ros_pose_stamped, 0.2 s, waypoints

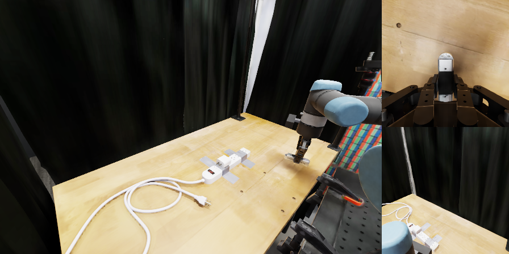R 337 -221 69, 0 0 -100, 26 -97 0, 22. Camera 214 467 465, 68 -58 -45, -64 -77 3
pose: {position: {x: 0.3367, y: -0.2211, z: 0.0686}, orientation: {x: 0.992, y: 0.129, z: 0.000, w: 0.001}}
gripper: {position: 0.0223}

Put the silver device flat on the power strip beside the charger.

pose: {position: {x: 0.3367, y: -0.2211, z: 0.0706}, orientation: {x: 0.992, y: 0.129, z: 0.001, w: 0.001}}
gripper: {position: 0.0004}
